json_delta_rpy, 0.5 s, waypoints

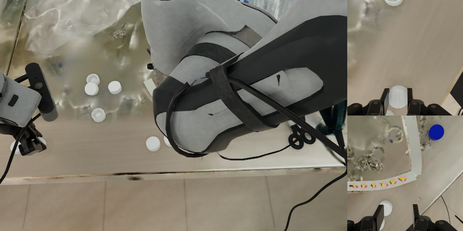R 290 26 87, 0 0 -100, -78 -63 0, 45. L 305 366 26, 0 0 -100, -91 -41 0, 29. Camera -17 8 700, 47 7 -88, -3 -99 -10

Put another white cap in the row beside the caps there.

{"right": {"position": {"x": -0.1, "y": 0.0, "z": -0.1}, "grip": 0.51}, "left": {"position": {"x": -1.2, "y": 1.1, "z": -4.6}, "rotation": {"roll": -0.1, "pitch": -0.1, "yaw": 0.7}, "grip": 0.00}}
